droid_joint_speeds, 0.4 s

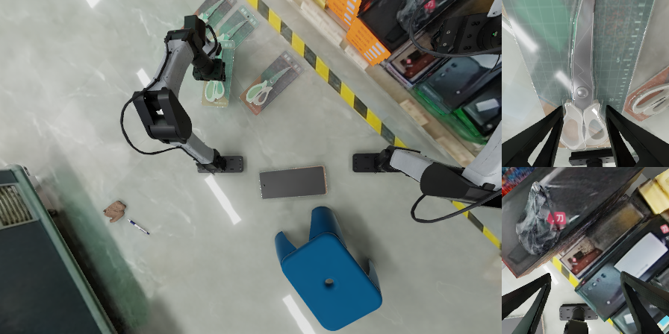R joints -13 78 98 -84 -6 -11, 278 -356 307, 44 0 -90, -1 -100 0, 98. L joints -2 109 80 -64 0 6, 339 297 70, -4 0 -100, -14 -99 1, 60. Camera 23 -4 853, -4 21 -98, -2 -98 -21

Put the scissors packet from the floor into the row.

[0.00, 0.00, 0.00, 0.00, 0.00, 0.00, 0.00, -0.34, 0.47, 0.54, -0.06, 0.00, 0.66, 0.80]
